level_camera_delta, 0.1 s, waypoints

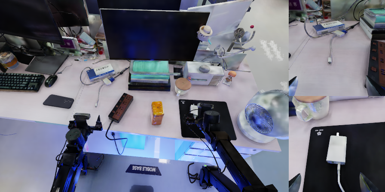R 313 784 410, 3 64 77, 100 5 -8, 79. L -269 774 393, 5 24 97, 100 -1 -4, 87. Camera 877, 2 82 57, 100 -3 0

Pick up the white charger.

R507513539466508500499
